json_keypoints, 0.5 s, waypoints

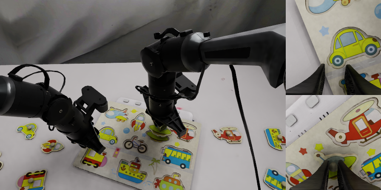R 344 -71 61, 12 -2 -99, -83 -54 -9, 11. L 325 121 31, 32 -13 -94, -65 -75 -12, 27. Camera 6 -37 477, 74 3 -67, 1 -100 -3
{"right": {"points": [329.7, -68.5, 180.3, 357.1, -62.4, 62.6, 330.9, -79.6, 59.8]}, "left": {"points": [287.1, 137.4, 143.6, 310.2, 103.9, 28.3, 340.7, 138.8, 33.7]}}

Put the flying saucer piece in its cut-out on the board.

{"right": {"points": [326.1, -64.6, 173.8, 348.9, -61.5, 55.6, 332.2, -72.3, 53.8]}, "left": {"points": [287.2, 137.4, 143.7, 310.5, 104.2, 28.5, 340.4, 138.5, 33.8]}}
